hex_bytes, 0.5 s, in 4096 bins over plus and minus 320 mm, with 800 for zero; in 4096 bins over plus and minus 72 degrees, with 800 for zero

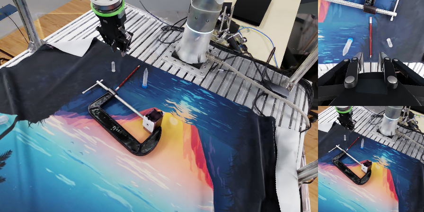R -78 508 613, 11 97 20, -88 0 48, 29. Camera 695, 10 79 60, 99 -12 0

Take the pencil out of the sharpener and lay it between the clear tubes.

8028007D67FE8027FCB04
